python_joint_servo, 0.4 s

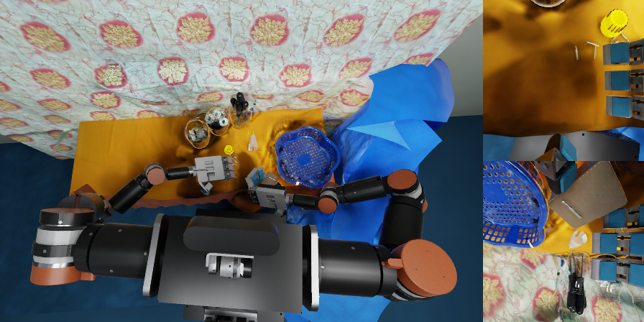R joints 164 -67 -41 108 -67 -23 -112, 308 -125 122, 84 -22 -49, -34 -93 -16, 40, tips -99 -60 140, -111 -129 142, -71 -125 130, -45 -140 127. L joints -102 -70 -48 96 -75 -38 -114, 298 126 88, 3 27 -96, 73 -66 -16, 54, tips -102 59 139, -108 130 141, -80 143 138, -50 153 133. Camera 36 -15 1238, 31 2 -95, 7 -100 0
right.servo_j([2.865, -1.174, -0.710, 1.885, -1.167, -0.399, -1.953])
right.gripper.move(0.040)
right.move_thumb(-0.099, -0.060, 0.140)
right.move_index(-0.111, -0.129, 0.142)
right.move_middle(-0.071, -0.125, 0.130)
right.move_ring(-0.045, -0.140, 0.127)
left.servo_j([-1.778, -1.220, -0.845, 1.679, -1.303, -0.658, -1.990])
left.gripper.move(0.054)
left.move_thumb(-0.102, 0.059, 0.139)
left.move_index(-0.108, 0.130, 0.141)
left.move_middle(-0.080, 0.143, 0.138)
left.move_ring(-0.050, 0.153, 0.133)

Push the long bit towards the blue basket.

right.servo_j([2.790, -1.164, -0.581, 1.834, -0.847, -0.639, -2.115])
right.gripper.move(0.039)
right.move_thumb(-0.099, -0.060, 0.139)
right.move_middle(-0.072, -0.125, 0.131)
left.gripper.move(0.057)
left.move_thumb(-0.102, 0.060, 0.139)
left.move_index(-0.108, 0.129, 0.141)
left.move_middle(-0.079, 0.143, 0.138)
left.move_ring(-0.050, 0.153, 0.132)
